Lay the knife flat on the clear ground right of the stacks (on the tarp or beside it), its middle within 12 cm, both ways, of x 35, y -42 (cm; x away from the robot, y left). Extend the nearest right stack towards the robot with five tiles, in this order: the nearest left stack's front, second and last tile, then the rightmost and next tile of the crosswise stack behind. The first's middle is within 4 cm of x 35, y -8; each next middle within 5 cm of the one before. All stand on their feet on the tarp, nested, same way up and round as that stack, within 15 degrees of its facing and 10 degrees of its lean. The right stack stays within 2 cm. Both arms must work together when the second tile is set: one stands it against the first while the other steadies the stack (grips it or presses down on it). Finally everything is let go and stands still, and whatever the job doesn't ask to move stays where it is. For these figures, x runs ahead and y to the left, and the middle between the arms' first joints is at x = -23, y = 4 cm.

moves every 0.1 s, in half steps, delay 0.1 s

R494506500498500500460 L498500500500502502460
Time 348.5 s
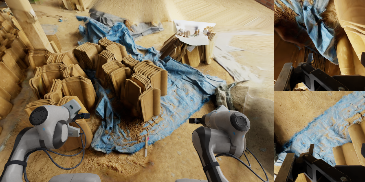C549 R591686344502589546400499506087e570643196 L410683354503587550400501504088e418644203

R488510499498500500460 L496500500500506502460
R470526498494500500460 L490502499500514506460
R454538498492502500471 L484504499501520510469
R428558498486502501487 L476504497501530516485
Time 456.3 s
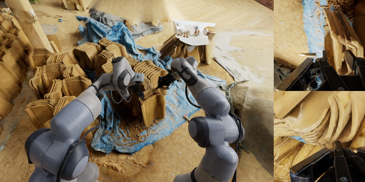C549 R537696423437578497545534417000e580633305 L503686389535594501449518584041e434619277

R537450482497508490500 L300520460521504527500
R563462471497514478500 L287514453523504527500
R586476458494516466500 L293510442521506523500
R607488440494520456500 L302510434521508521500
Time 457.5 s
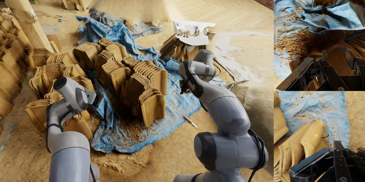C549 R584687398492600499534502406015e576620280 L421685376514592536460472587041e450626240

R625502436503510482540 L322526429513512519500e476506459
R619502446504506492532 L328530433511512517500e470500467
R614504452504500494519 L338532434511512517500
R596504463506498494506 L363546439505510514500
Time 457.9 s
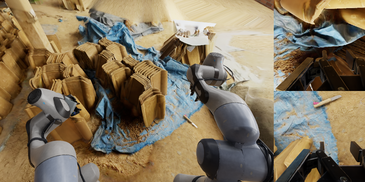C549 R600686389498600498529498404057e575618274 L397685371509589545465460585041e449627236

R581504472506498494500 L381558444501510510500
R563502481506496494500 L403570449494508506500
R551500485504496494500 L416578454490506505500
R538498492504496494500 L430578464486506503500
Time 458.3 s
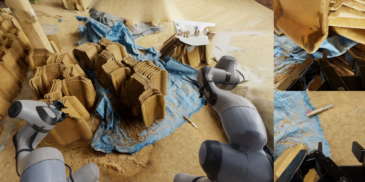C549 R614687382498600498528499404060e576618271 L378689364505585552469452582041e446626235

R526498499504496494500 L442576469486506501500e453476522
R516498503504496496500 L459564476486506501500e457480518
R510500505504496496500 L471556479486506499500
R506500508504496496500 L485548483486508499500
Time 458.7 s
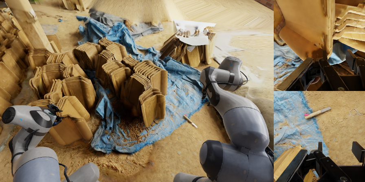C549 R617687381498600498528499404060e577617270 L370693362504586551469452582041e443625237

R506500508504496494500 L495542486488508499500
R504498508504496494500 L499538488488508501500
R504498508504496494500 L499536488488508501500
R502498508504498496500 L501536488488508499500
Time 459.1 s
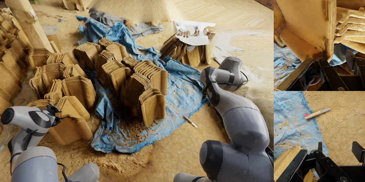C549 R617687381499600499529499404060e577617270 L369694362504586551469453582041e442624238

R500500506 L499538486488508499500
L501534488490506499500
L502524492492504498500
L502512496
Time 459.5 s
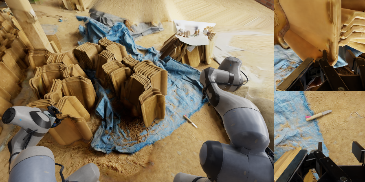C549 R617687382500600500530500405060e576617270 L369698361506588547471456585041e440623238

L502502496
L502496498
L502494498
L502494498
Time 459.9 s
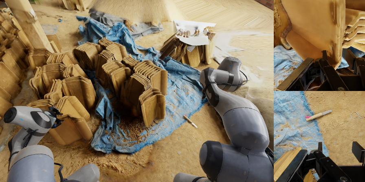C549 R617687382500600500530500405060e576617270 L369700360506589546472457586041e439623239

L500494498
L500492498
L500492498
L500494498
L500494498
L500496498
hold
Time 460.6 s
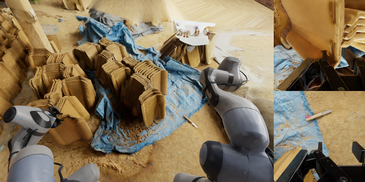C549 R617687382500600500530500405060e576617270 L369699361506589546472457586041e439623239

hold
hold
hold
hold
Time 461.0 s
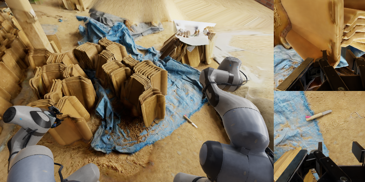C549 R617687382500600500530500405060e576617270 L369698360506588546472457586041e439623238

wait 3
L502504500
L500506500
L500510500504498502500
L500514500506496502500
L498520502508496504500
L498522504512494503500
L500520506514494503500
L504518508514496503500
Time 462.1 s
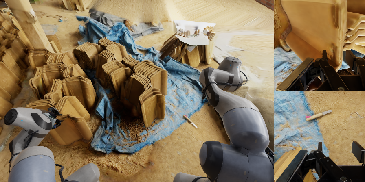C549 R617687382500600500530500405060e576617270 L367701360503588548470455584041e440623238

L508514510514498501500
L510510509514500501500
L510510509512502501500
L508510510510502501500
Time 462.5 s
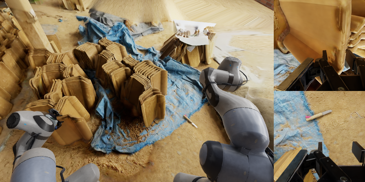C549 R617687382500600500530500405060e576617270 L367703360501587550468453583041e440624237

L508510510510502499500
L508512510508502500500
L508512510508504500500
L508514508508504500500
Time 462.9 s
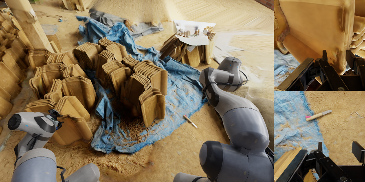C549 R617687382500600500530500405060e576617270 L368704359501587550468453582041e440624237

L508516506508504500500
L510520501508504500500
L515518483508502500500
L520518465508502500500
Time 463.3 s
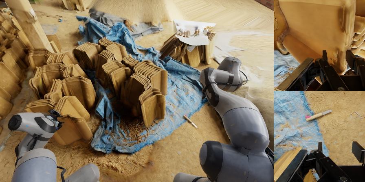C549 R617687382500600500530500405060e576617270 L368705359501586551469452582041e441624235

L527516443506504500500
L530514422506504498500
L531514408
L529516400
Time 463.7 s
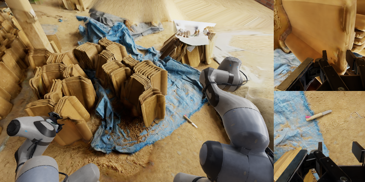C549 R617687382500600500530500405060e576617270 L369704354501585553468450581041e445628231

L529520404
L528522412
L525516435
L522508453
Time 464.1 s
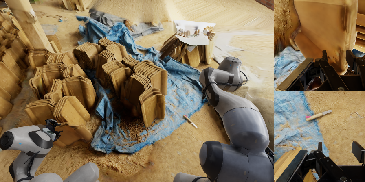C549 R617687382500600500530500405060e576617270 L372703341501585553467450580041e454637222

L517498477
L510490493
L501490512496504500500
L493490524492504498500
